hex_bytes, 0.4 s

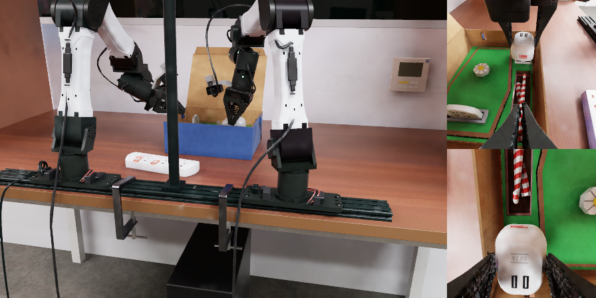R 31 258 1076, -20 98 4, 24 1 97, 46. L -123 240 1107, 89 42 -17, -20 1 -98, 0. Camera 367, 0 31 95, 100 -1 0

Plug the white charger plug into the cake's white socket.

7E680688B800800800FFF800800800800800800FFF
